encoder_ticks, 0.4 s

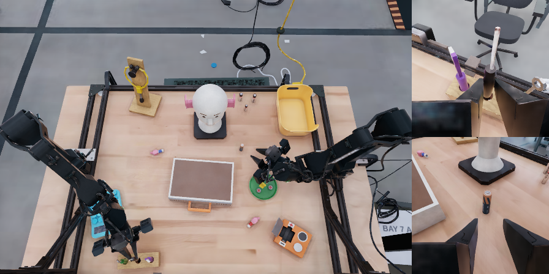R joints 14 80 11 24 45 35, 56 -187 54, 56 65 -51, 76 -65 1, 30. L joints -42 87 32 16 19 13, -294 218 96, -74 -34 -59, -43 90 2, 13. Camera -308 -17 1031, 40 2 -91, 1 -100 -1
2209,2963,2172,2317,2558,2450,30,1573,3035,2413,2234,2260,2194,13

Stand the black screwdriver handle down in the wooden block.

2209,2961,2178,2306,2558,2450,30,1567,3045,2415,2244,2262,2200,0
